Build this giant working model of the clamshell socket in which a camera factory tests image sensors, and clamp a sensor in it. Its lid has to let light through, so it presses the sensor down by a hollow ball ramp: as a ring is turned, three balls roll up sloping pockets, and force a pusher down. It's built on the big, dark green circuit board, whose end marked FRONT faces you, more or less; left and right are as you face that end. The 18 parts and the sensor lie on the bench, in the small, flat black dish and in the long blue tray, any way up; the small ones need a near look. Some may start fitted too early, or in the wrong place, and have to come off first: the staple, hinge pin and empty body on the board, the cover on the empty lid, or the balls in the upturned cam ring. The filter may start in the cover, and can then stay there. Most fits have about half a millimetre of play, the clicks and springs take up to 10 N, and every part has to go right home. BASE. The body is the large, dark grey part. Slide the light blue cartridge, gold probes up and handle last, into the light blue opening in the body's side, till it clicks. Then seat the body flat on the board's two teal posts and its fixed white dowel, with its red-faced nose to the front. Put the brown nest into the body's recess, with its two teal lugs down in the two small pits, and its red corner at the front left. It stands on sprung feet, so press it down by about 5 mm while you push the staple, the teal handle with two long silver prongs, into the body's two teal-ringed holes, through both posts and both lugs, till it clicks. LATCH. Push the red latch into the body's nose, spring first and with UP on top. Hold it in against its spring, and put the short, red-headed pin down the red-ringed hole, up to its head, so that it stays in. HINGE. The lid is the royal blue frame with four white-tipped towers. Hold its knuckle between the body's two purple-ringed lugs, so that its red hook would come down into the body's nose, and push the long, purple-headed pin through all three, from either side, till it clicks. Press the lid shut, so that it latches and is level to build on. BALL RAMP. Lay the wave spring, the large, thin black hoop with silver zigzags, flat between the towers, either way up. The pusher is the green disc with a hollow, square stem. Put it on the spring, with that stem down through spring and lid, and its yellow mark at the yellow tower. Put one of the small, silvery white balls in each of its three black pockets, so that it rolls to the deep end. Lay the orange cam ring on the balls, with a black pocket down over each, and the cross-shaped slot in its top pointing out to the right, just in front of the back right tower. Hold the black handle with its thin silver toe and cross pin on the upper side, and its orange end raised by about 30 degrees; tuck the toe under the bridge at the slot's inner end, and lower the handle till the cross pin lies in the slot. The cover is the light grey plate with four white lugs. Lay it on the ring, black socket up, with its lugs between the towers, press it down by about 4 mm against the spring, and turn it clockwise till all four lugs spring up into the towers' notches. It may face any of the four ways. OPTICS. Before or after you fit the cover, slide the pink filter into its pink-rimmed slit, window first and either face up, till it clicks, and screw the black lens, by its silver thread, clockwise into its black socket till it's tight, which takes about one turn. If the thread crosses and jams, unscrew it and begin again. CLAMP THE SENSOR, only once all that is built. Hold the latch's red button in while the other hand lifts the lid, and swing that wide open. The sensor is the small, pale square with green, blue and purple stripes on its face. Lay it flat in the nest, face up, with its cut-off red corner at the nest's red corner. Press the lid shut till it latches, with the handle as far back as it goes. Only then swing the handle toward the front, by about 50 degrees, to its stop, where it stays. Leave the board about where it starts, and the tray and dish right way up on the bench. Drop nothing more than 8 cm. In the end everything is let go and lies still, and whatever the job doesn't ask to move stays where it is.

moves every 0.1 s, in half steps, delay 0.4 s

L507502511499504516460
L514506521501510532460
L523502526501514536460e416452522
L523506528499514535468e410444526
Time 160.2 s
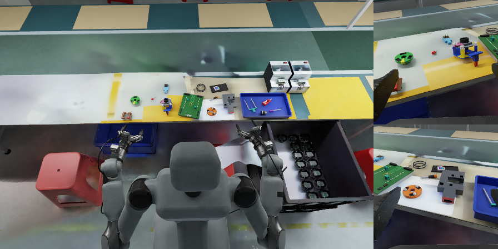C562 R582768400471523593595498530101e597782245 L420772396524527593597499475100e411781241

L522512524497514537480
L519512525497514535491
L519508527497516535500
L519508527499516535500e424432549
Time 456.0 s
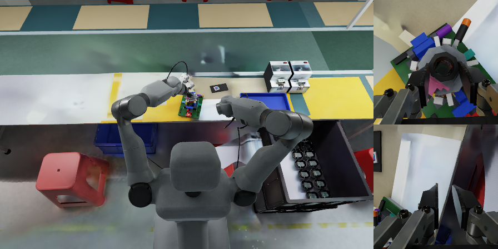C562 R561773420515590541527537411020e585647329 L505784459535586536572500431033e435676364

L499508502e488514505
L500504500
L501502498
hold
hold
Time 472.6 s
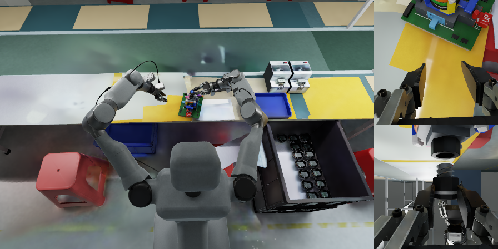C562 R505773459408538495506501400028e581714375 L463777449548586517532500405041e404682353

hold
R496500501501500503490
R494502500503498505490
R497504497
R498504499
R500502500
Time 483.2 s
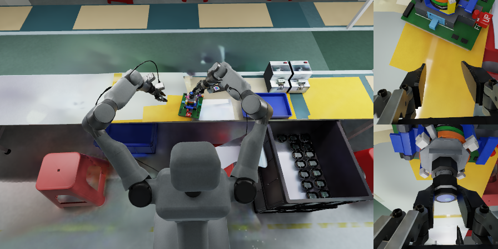C562 R506778460440579512482501402028e580689370 L463777449548586517532500405041e404682353

R497502491500534500490
R497502489498534499490
R495504488498536499490
R495502490498536499490e488474490
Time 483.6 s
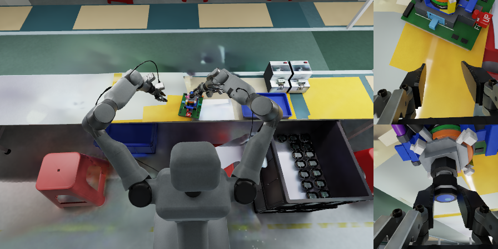C562 R506778460445579527458501409028e587686366 L463777449548586517532500405041e404682353

R497504491498536499490e479468493
R499504491501534496490
R497504491501534498490
R495502490499534497490
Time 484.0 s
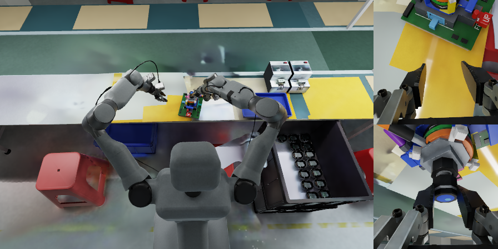C562 R506778460454579541434500425028e590684363 L463777449548586517532500405041e404682353

R494502492498536499490
R494504492498536499490
R494504492499534497490
R494504494501534498490
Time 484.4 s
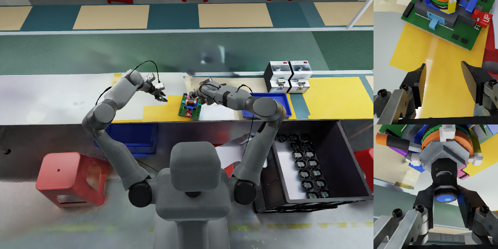C562 R506778460468579552415501447028e586680363 L463777449548586517532500405041e404682353

R494504494500536500490
R494504492498536499490
R494504494498536499490
R495502496498536499490e468528521
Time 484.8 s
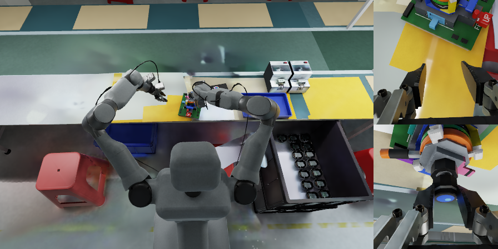C562 R506778460486579560403501476028e578678365 L463777449548586517532500405041e404682353

R495502496498536499490e469536524
R494502498499538502490
R494500500499536502490
R494500500498520499490
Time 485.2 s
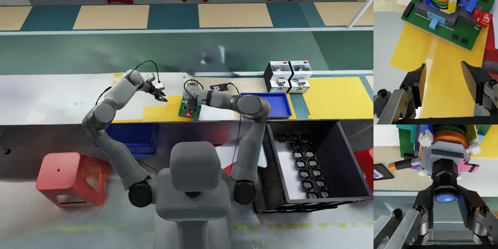C562 R507778459504579561400501505028e570680368 L463777449548586517532500405041e404682353

R494500500e496514507
Re507510504
R496500499
hold
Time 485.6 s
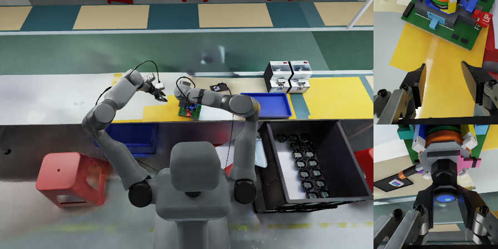C562 R506778459517580558404501528028e563685371 L463777449548586517532500405041e404682353

hold
hold
hold
hold
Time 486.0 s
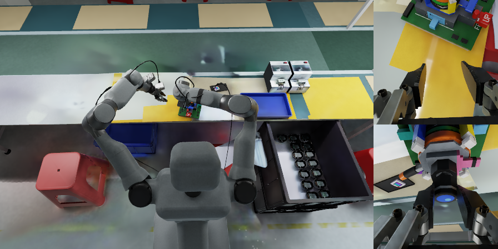C562 R506778459518580558404501528028e563686372 L463777449548586517532500405041e404682353

hold
hold
R499500497500500500516
R498500499500500500516
R500500500500500500512
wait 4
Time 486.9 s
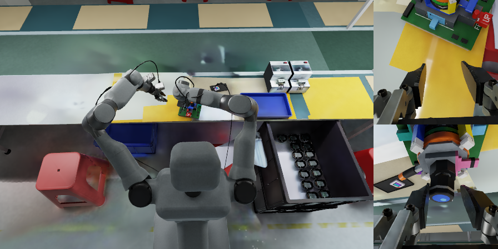C562 R506778459517580558404501528042e563686372 L463777449548586517532500405041e404682353

R500470500502504507500
R500442500502506513500
R501442504503512524500
R499464502503516530500
R498478499502516532500
R494480498500514534500e559524498
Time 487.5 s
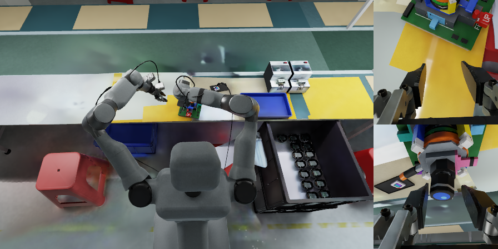C562 R506773459515580558405496530042e566685371 L463777449548586517532500405041e404682353

R498482499498514533500e559528498
R498486499497516535500
R494486498497516535500
R498488499496514534500
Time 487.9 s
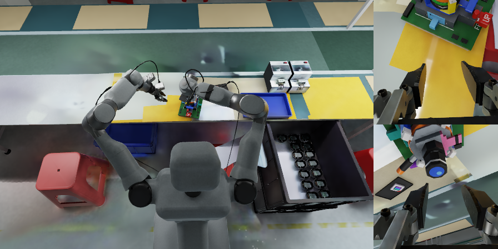C562 R506768459505581558411477540042e575684369 L463777449548586517532500405041e404682353

R498490499494514534500
R500492500494514534500
R496492499492512533500
R501494498490514532500
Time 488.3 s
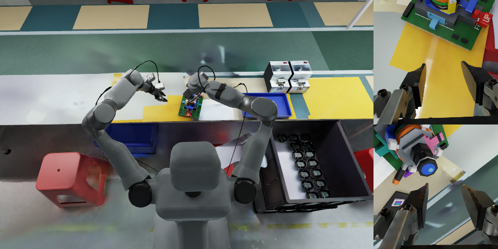C562 R506765459491582556425457550042e586690368 L463777449548586517532500405041e404682353

R499494502490514532500
R501496503490512532500
R501498503487514534500
R503498503485514533500
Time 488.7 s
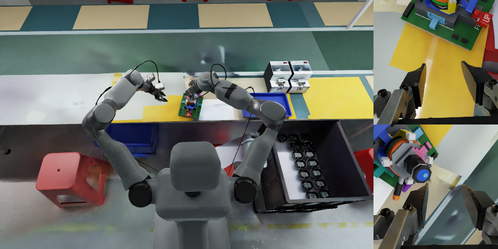C562 R506763459476581553443444560042e595696366 L463777449548586517532500405041e404682353

R503500505486512531500
R503502505486512531500
R503504503484512531500
R503504503482512530500
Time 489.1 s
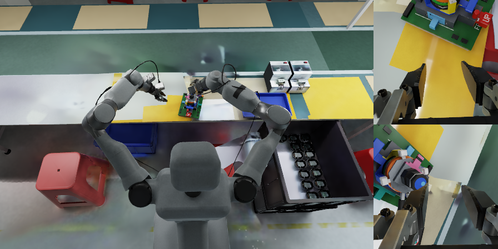C562 R505763459461578549463438570042e602703364 L463777449548586517532500405041e404682353

R503504505482512530500
R503506505480512529500
R503510503478512529500
R505510504478510529500
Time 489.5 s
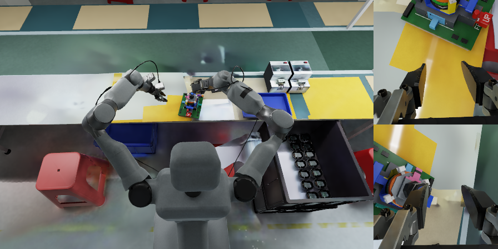C562 R505763459446573543486442580042e607711362 L463777449548586517532500405041e404682353

R505514506479510527500
R506516506477512526500
R503516503475510526500e501518498
R507518504476510524500e500514500
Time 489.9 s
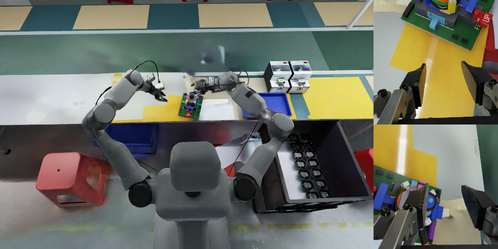C562 R505765459436567537502453588042e609717361 L463777449548586517532500405041e404682353

R508524507474510521500
R506528502472508523500
R503528503472510523500
R503526505471510520500
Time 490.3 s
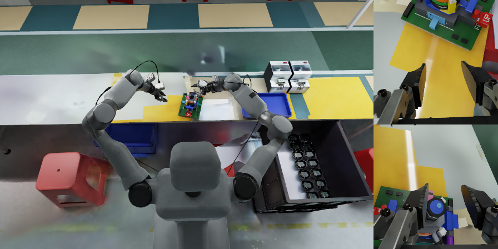C562 R504767459425558531516471594042e610723360 L463777449548586517532500405041e404682353

R501526503484504512500e492498506
R503522505e496484505
R506522502
R502510501
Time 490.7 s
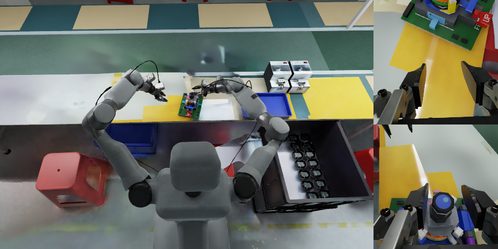C562 R505773458417550524526497597042e609728361 L463777449548586517532500405041e404682353

R499508502
R499514502
R500518500e497486503
R500518500e497482503
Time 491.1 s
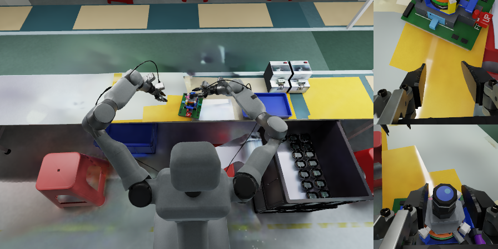C562 R505776459416549524527499596042e608728362 L463777449548586517532500405041e404682353

R504510501
hold
hold
hold
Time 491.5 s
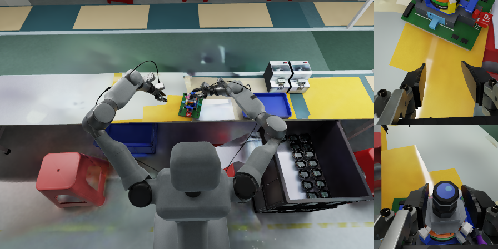C562 R505778459416549524527499596042e608727362 L463777449548586517532500405041e404682353

hold
R501500498501508498500
R502500494501514498500
R498500487
R495498490
R497498497
